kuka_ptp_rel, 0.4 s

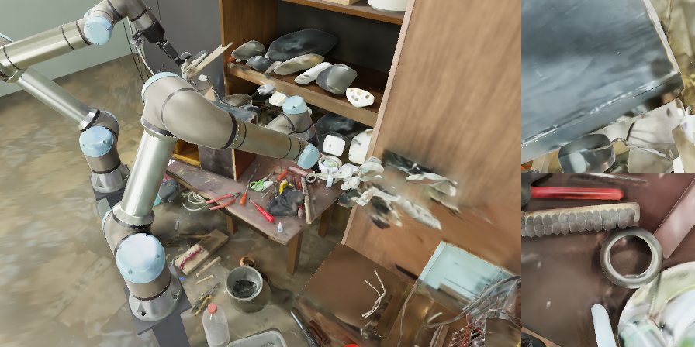R joints 94 -61 94 -146 -97 37, 723 -151 130, 40 -9 -91, 53 84 15, 88. L joints 73 -126 112 -104 -82 -16, 377 370 437, 49 1 -87, -3 100 -1, 88. Camera 3 -892 947, 40 64 -65, 86 -52 1

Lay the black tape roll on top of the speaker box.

R: PTP_REL {A1 1.22, A2 1.59, A3 -0.38, A4 -1.33, A5 -0.80, A6 1.88}
